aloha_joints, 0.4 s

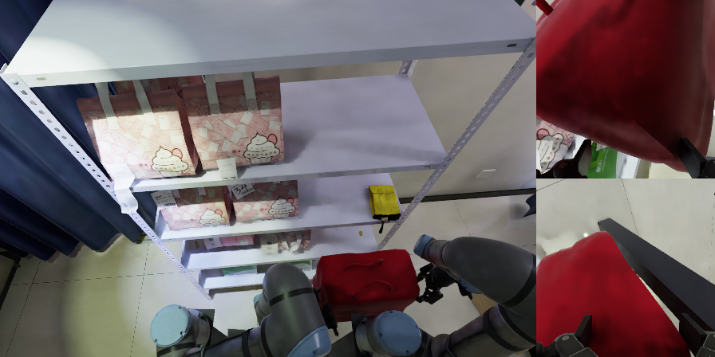R joints -123 -105 -139 -55 106 72, 175 -518 901, -24 48 -85, -89 23 38, 88. L joints -163 -146 -134 51 117 9, 142 -166 855, 61 -42 -67, -79 -42 -45, 88. Camera -114 -5 2126, 55 5 -83, 3 -100 -4
[-2.843, -2.546, -2.342, 0.891, 2.043, 0.165, 1.00, -2.151, -1.833, -2.418, -0.956, 1.843, 1.254, 1.00]

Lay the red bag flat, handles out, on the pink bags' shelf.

[-2.843, -2.474, -2.363, 0.853, 2.041, 0.169, 1.00, -2.152, -1.758, -2.414, -1.037, 1.841, 1.253, 1.00]
